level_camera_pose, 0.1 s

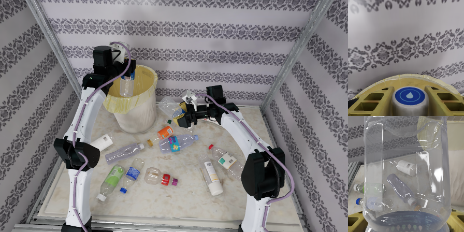R 16 572 491, -96 28 7, 13 18 98, 60. L -197 451 710, 31 24 92, 94 5 -33, 29. Camera 848, 1 76 65, 100 -1 0
R504643373404528507513518598060 L451613427531524592594505467029

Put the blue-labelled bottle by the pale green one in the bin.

R504637369403524505508513599019 L455618432540522589589512457003
